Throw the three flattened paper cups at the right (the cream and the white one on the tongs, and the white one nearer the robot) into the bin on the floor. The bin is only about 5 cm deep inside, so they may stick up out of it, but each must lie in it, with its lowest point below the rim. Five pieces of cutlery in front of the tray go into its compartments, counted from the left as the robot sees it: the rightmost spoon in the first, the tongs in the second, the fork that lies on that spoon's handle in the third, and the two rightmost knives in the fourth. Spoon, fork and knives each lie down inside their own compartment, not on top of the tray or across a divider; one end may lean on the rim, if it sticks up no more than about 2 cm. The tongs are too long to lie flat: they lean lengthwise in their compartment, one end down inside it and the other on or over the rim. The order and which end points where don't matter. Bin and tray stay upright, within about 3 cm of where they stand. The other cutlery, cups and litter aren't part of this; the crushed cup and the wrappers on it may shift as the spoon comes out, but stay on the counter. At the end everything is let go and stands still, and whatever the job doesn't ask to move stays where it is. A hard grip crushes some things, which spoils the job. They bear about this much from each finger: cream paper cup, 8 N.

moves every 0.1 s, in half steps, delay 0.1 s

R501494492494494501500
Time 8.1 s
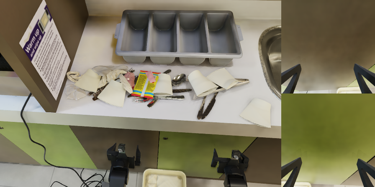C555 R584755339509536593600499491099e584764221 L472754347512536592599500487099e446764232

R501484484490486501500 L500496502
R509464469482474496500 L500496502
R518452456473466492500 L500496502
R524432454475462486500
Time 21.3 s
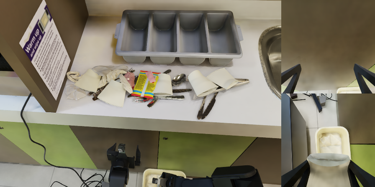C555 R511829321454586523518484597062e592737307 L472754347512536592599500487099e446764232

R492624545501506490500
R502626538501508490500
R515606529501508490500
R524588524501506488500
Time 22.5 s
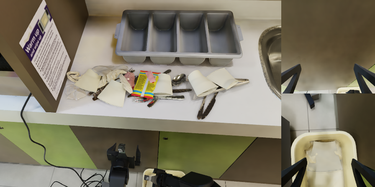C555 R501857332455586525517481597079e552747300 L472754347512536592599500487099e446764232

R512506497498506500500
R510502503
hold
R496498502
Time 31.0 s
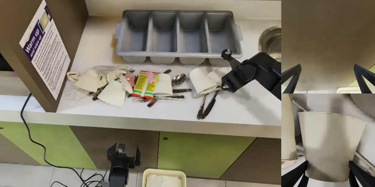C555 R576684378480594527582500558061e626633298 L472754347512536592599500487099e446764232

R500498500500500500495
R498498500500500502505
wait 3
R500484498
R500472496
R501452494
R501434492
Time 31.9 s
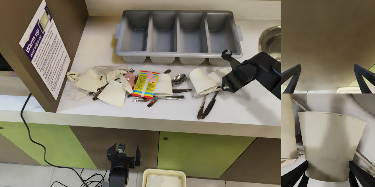C555 R576683377480595525582501558061e626633297 L472754347512536592599500487099e446764232

R506418475506498501500
R512412459504496502500
R522426434502488500500
R522446416502478498500
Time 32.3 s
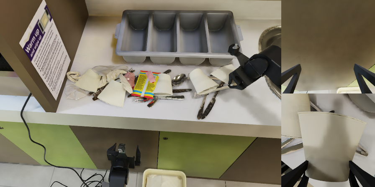C555 R578671370481595525580501559061e628629291 L472754347512536592599500487099e446764232

R513468428500480500500
R508476451502488500500e516486456
R498484476502492500500e500482478
R499490488
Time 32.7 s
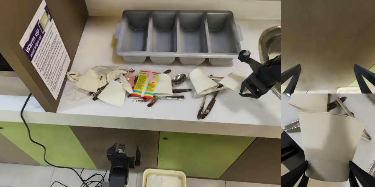C555 R582665358478595522573501568061e634628281 L472754347512536592599500487099e446764232

hold
hold
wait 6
R496500480500496498500
R490500459500492498500
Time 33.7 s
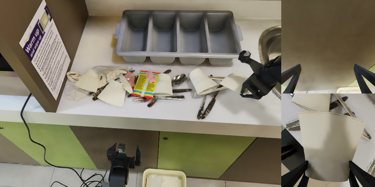C555 R581664357479595522573501569061e634626280 L472754347512536592599500487099e446764232

R482498415498484498500
R477496384498478496500
R472514366502472496500
R465530363502470496500
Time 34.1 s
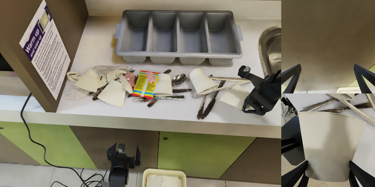C555 R579665340478596517565502576060e639628271 L472754347512536592599500487099e446764232

R465568379500472496500
R465590399504476496500
R471618428502482496500e518528496
R473640448498484496500e512534521
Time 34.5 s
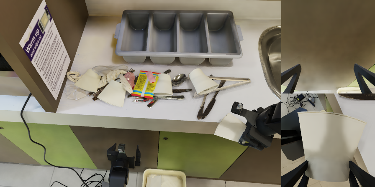C555 R573675321476596516554500584060e645633262 L472754347512536592599500487099e446764232

R481654466494490497500
R479650470496490498500
R481646472496492498500
R479646470494492499500e503580578
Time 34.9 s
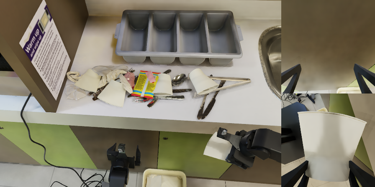C555 R568706316475595518548496588060e646642271 L472754347512536592599500487099e446764232

R477646466494490499500e500600584
R467642465496490502500
R469634469500490502500
R470642463496488500500e482622568
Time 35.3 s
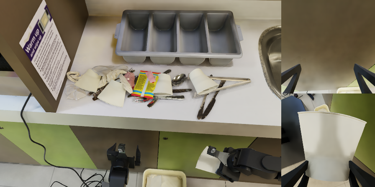C555 R564734313475595520545493589060e646659285 L472754347512536592599500487099e446764232

R476648456494492499500e487646549
R475644466496496502500
R475638486502494500500
R478646484502496496500e469636515
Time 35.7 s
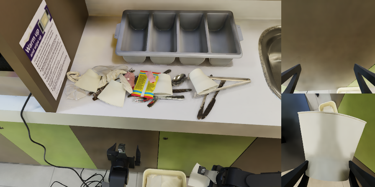C555 R559761305471594519538493592060e642683294 L472754347512536592599500487099e446764232

R471654487502494496500e466646501
R464650499500498500500
R451638535508492499500
R442634548510490497500e426602525
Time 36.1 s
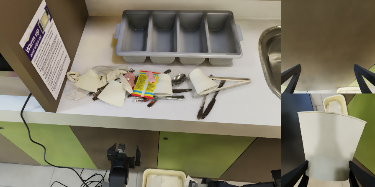C555 R552788301470594518533493594060e634707297 L472754347512536592599500487099e446764232

R438634550505490493500e417598520
R433628560504492496500
R427614583508490497500
R426610591508492497500
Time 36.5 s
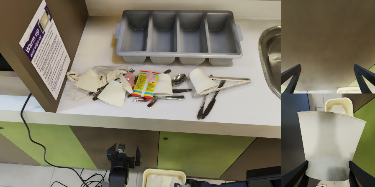C555 R538812308468593516522491597060e618724303 L472754347512536592599500487099e446764232

R435614578506494495500
R442616570503494494500e390564508
R456618562503498494500e393562496
R464616564506504495500
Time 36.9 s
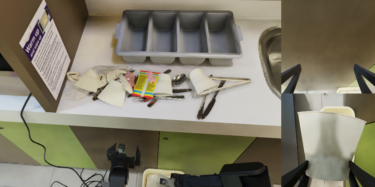C555 R524832319465593514513490599060e596734308 L472754347512536592599500487099e446764232

R475616557505504491500
R481614550503504492500
R493594533503504492500
R506576526503504490500
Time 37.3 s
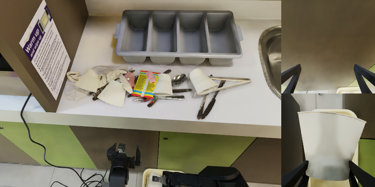C555 R515851327464592515513489599060e575742306 L472754347512536592599500487099e446764232

R516544521503504492521
R516520519503504492521
R507506509502502496514
R503504506
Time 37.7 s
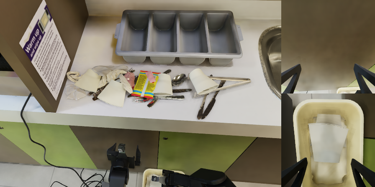C555 R516858329467593516514488598078e565746304 L472754347512536592599500487099e446764232

R496502502
R496502502
R494502501
R496502498
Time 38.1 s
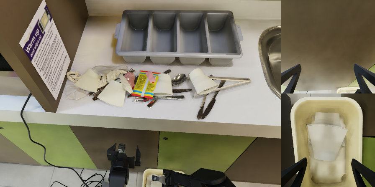C555 R516858330468593517515488598079e565746304 L472754347512536592599500487099e446764232

R498500498
R500500500
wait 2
R506478495
R511458491
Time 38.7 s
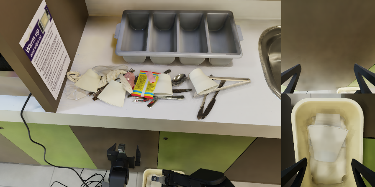C555 R516858329469594517515487598079e566745304 L472754347512536592599500487099e446764232

R514410477499496506500
R525376484501498506500
R524350474499500510500
R518336458497500512500e650444498
